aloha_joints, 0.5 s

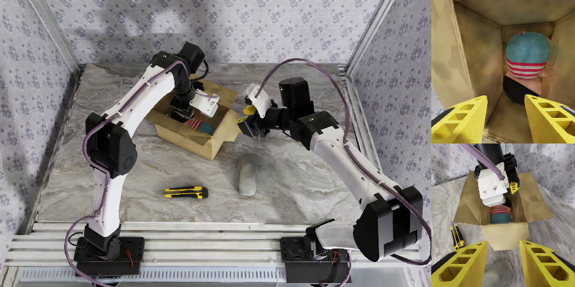R joints 21 76 62 -26 -31 -22, 321 -88 244, 44 71 -55, 85 -53 -1, 40. L joints -31 123 122 -72 2 88, 418 65 172, 24 -16 -96, -86 43 -28, 47. Camera -164 -9 923, 51 0 -86, 0 -100 0
[-0.539, 2.152, 2.134, -1.259, 0.030, 1.539, 0.50, 0.368, 1.329, 1.089, -0.452, -0.535, -0.389, 0.43]

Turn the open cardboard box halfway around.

[-0.539, 2.334, 2.269, -1.360, 0.004, 1.561, 0.56, 0.373, 1.333, 1.089, -0.441, -0.531, -0.382, 0.43]
